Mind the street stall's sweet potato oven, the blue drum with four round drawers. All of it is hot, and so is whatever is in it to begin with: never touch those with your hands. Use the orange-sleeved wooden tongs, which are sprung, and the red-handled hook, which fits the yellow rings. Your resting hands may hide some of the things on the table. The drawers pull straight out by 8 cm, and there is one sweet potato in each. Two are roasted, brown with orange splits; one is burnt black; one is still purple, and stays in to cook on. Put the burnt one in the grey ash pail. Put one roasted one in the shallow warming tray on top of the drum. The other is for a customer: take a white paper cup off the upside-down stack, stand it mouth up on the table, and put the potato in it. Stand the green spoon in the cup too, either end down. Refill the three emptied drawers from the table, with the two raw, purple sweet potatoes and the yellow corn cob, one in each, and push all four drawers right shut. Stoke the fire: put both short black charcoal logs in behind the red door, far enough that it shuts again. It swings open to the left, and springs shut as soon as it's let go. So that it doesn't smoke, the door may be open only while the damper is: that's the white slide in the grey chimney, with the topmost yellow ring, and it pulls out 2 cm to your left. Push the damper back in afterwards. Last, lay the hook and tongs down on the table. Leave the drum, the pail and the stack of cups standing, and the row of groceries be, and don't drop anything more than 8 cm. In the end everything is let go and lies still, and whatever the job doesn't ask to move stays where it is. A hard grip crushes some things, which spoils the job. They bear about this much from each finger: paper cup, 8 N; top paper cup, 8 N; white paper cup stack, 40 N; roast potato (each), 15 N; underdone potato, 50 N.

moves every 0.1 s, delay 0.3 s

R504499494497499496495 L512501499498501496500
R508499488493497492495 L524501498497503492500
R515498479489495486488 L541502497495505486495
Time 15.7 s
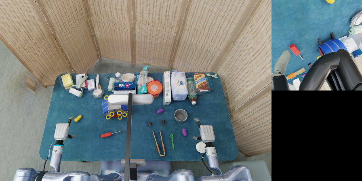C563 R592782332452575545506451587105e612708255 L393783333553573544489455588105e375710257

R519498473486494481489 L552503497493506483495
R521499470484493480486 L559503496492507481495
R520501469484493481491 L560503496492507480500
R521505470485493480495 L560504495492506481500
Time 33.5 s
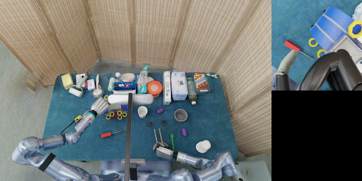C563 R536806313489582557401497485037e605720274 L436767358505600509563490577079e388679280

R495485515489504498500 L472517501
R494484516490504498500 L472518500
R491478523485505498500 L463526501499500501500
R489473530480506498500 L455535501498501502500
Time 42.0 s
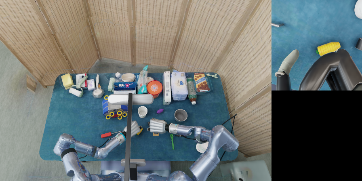C563 R528786333500600508400500505038e591684294 L489804334508599513588487545067e401730298

L465506500511520509500
L464506501511520510500
L466503502509521509496
L467503502507522508500
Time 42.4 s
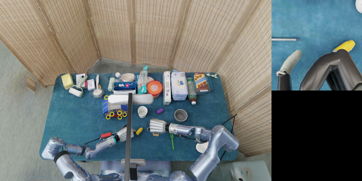C563 R528786333500600508400500505038e591684294 L478806332506596528598489518058e394723294

L466503503506524509500
L466503502504525509500
L467502503504525508500
L468502503504525508500
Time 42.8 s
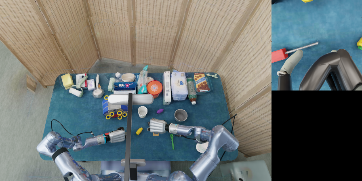C563 R528786333500600508400500505038e591684294 L465807330506594533599499485054e396714299

L470503501503524508500
L471502501503524507500
L477502500502520506500
L483501501502515504500
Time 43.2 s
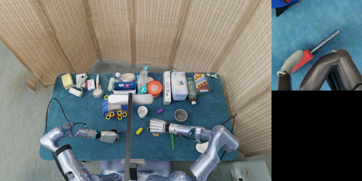C563 R528786333500600508400500505038e591684294 L452809330507594534587511453054e402712304

L493500501501508502500
hold
hold
hold
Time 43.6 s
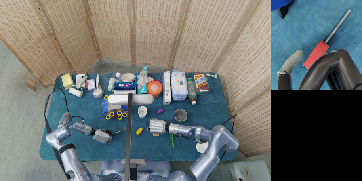C563 R528786333500600508400500505038e591684294 L444810330507594534575518436054e405715306

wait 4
L500507500500500500494
L500513500500500500494
L500517499
L500516500
L500513500
